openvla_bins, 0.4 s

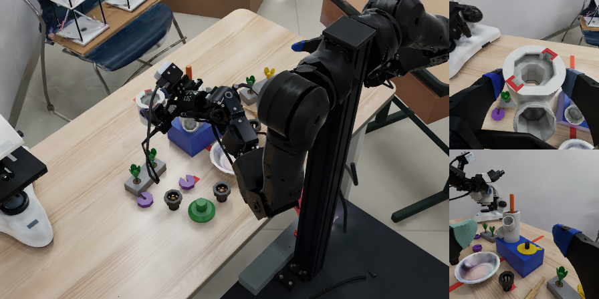R 174 -217 1399, -97 -12 -21, -5 -75 66, 90. L -159 -101 1272, -79 -7 62, 50 -65 57, 64. Camera 1126, 0 -67 -74

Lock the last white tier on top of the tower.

128 128 128 128 128 128 229 154 75 133 126 144 149 59
